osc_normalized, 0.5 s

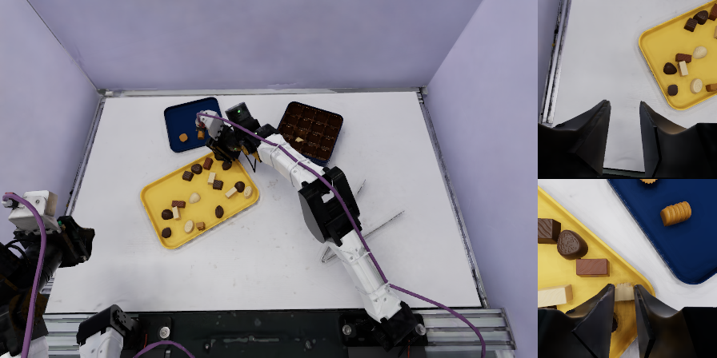R 493 116 30, 25 75 -61, 95 -31 0, 20. L 197 357 211, 84 8 -54, 9 -100 0, 30. Camera 25 -43 803, 44 1 -90, -1 -100 -1

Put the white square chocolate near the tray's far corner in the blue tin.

[0.011, 0.000, 0.211, 0.054, -0.079, -0.001, 0.66, 0.000, 0.000, 0.000, 0.000, 0.000, 0.000, 0.29]
